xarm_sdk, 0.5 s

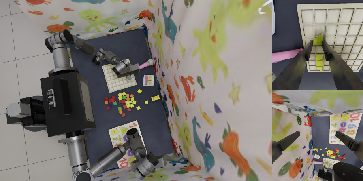R 376 -374 319, 28 -1 -96, -96 1 -28, 92. L 343 187 30, 0 0 -100, -100 -5 0, 24. Camera 317 -184 1439, 4 17 -98, 98 -22 0
right.set_servo_cartesian([376.4, -374.2, 319.2, -163.5, -0.3, -90.7])
right.set_gripper_position(850)
left.set_servo_cartesian([343.1, 186.9, 30.0, -179.9, -0.1, -86.9])
left.set_gripper_position(217)

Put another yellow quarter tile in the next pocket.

left.set_servo_cartesian([337.7, 191.2, 27.8, -179.6, -0.3, -87.0])
left.set_gripper_position(0)
